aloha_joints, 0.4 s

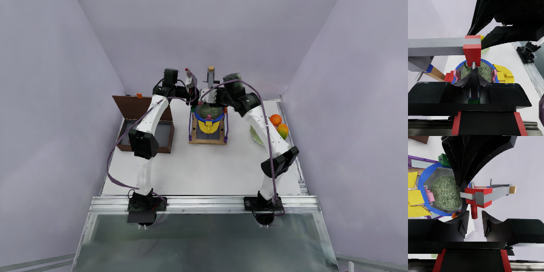R joints 30 107 122 -49 -4 -66, 455 -64 349, 67 47 -57, 68 -7 73, 36. L joints -17 128 133 -38 73 35, 464 11 308, -3 -99 -15, -100 4 -2, 18. Camera -132 25 973, 50 -2 -87, -1 -100 2
[-0.291, 2.238, 2.324, -0.670, 1.274, 0.602, 0.19, 0.527, 1.859, 2.124, -0.860, -0.069, -1.155, 0.39]

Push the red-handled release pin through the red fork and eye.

[-0.292, 2.245, 2.335, -0.688, 1.263, 0.600, 0.00, 0.526, 1.864, 2.132, -0.887, -0.074, -1.162, 0.39]
